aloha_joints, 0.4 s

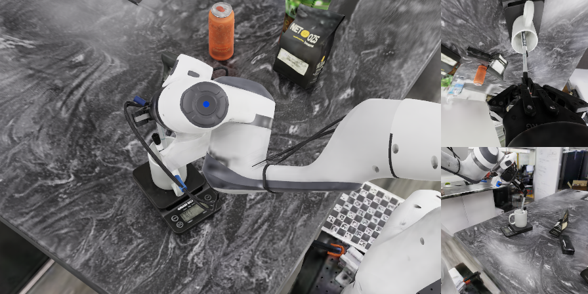R joints -8 -26 15 -136 -30 141 56, 545 11 247, 56 -35 -75, 52 85 -1, 12. Camera 60 600 1186, 28 -50 -82, -87 -50 0
[-0.142, -0.448, 0.258, -2.378, -0.521, 2.466, 0.976, 0.14]

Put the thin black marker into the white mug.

[-0.148, -0.513, 0.264, -2.554, -0.573, 2.596, 1.043, 0.00]
